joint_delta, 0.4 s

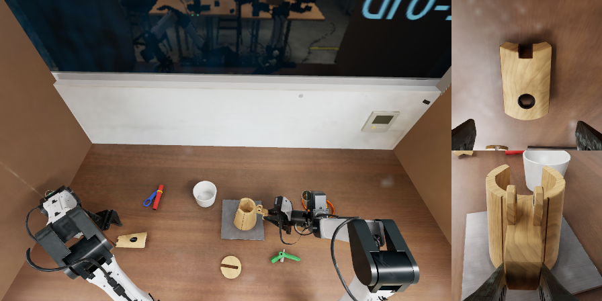R joints 3 105 41 14 -62 -47, 342 -82 89, 25 90 -36, 96 -27 0, 21. L joints 49 124 95 -80 18 -41, 257 468 73, 2 -45 -90, 100 4 0, 69. Camera -45 70 889, 66 1 -75, 3 -100 1

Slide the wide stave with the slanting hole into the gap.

R500500500500500500495 L503512497502517502501
